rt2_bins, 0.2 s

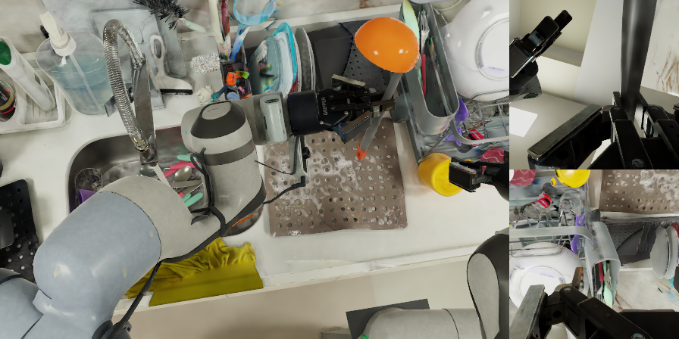R 283 -401 413, 56 0 -83, 2 100 1, 88. L 395 -259 451, -6 -98 18, 96 -11 -27, 16. Camera 68 14 1203, 31 -5 -95, -15 -99 0

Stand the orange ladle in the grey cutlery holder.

0 128 128 128 128 128 128 0 136 98 148 110 109 131 255
